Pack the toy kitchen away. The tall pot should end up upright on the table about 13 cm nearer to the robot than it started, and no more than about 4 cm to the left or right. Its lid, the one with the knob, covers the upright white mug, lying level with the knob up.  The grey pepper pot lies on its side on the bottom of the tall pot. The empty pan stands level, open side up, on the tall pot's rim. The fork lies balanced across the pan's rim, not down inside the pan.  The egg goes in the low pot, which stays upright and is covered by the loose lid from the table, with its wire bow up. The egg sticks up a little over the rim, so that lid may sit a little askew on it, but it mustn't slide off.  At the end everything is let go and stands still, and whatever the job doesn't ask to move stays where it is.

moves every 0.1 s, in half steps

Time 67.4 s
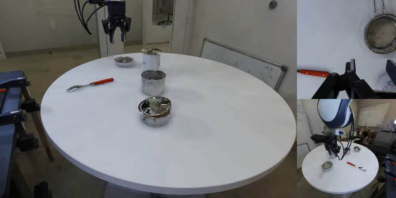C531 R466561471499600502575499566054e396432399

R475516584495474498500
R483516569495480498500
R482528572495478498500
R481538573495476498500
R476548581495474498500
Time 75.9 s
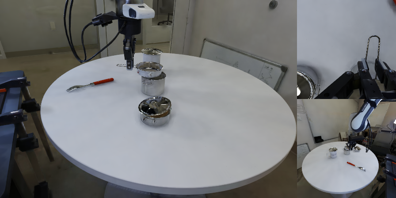C531 R485569415499600498507502600020e407425378

R534514514
R532510515
R532510515
R532510515
R529510512
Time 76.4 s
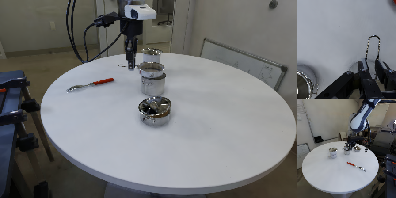C531 R487569416500600500509500600019e408426378

R521510507
R512506505
R504502503
hold
R497494499
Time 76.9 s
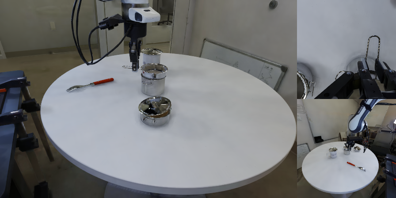C531 R490571417500600500509500600019e410428380

R495494498
R495494498
R495494498
R495496498
R495496498
R495496498
R495496498
R487490496
R479486493
R485492496
R493500499
R498502501
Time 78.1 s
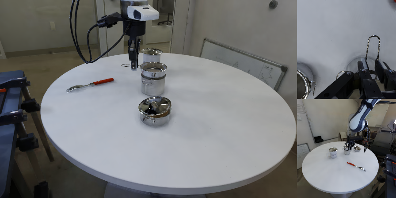C531 R489570417500600501509499600019e409427379

R498504501
R498504501
R498506501
R498506501498500501526
R498506501498500501526
R500506500498500501526
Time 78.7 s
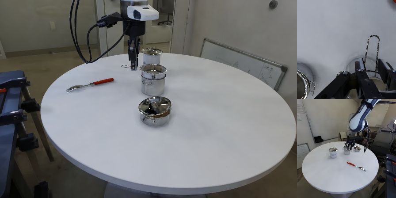C531 R488570417500600501509499600032e408427379

R499506498498500501518
R492486493498500501509
R483466488499500503500
R475446490499490503500
R469428491499480503500
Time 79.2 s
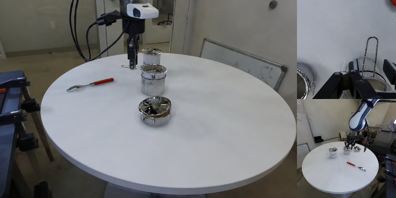C531 R487567417499600501507499600046e407426378

R451434500499466498500
R433446505500456496500
R410470512500452496500
R398488516499450498500
R420494511500462496500
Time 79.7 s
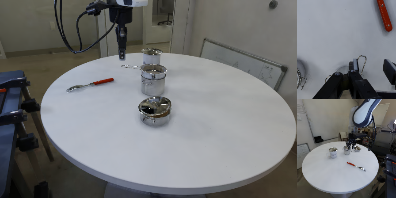C531 R475561421498600500482499598046e400420375

R424504509500462496500
R425510511500462496500
R431510510500464496500
R432524512500466496500
R435536513500466496500
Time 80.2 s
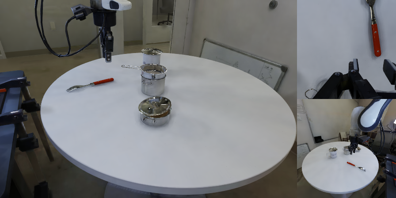C531 R461565424498600500462500593046e396418375

R435546513500466496500
R445564512500470496500
R458576510503474496500
R471580508503480496500
R483568506503484496500
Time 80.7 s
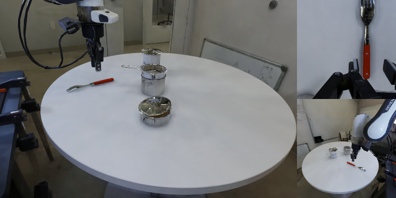C531 R451576425498600499448500586046e398421379

R494560505501490497500
R499550507501492497500
R504542507503494496500
R507536510503494496500
R508532512503494496500
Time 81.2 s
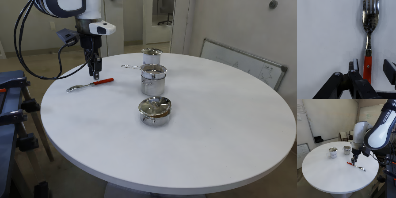C531 R448585425498600499446500584046e403425384

R509526513503494496500
R512524514503494496500
R512524514503496496500
R513524513
R513522512
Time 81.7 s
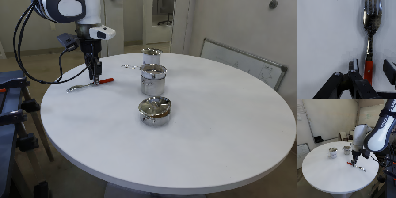C531 R448588425498600499446500584046e405428385

R513516512
R513512512
R513508512
R513504512
R513504512
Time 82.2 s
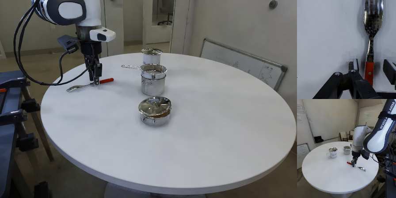C531 R448590425499600499445500584046e405429386

R513504512
R510504511
R507504505
R504504503
hold
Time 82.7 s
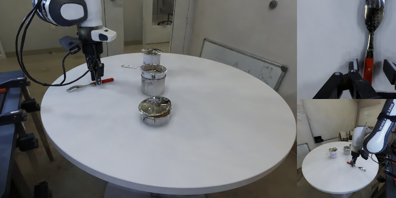C531 R450590426500600500444500583046e406430387

hold
hold
hold
hold
hold
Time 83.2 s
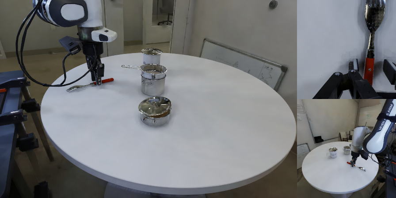C531 R450591426500600500444500583046e406430387

hold
hold
R498498501500500500460
R498498501500500500460
R500498500500500500460
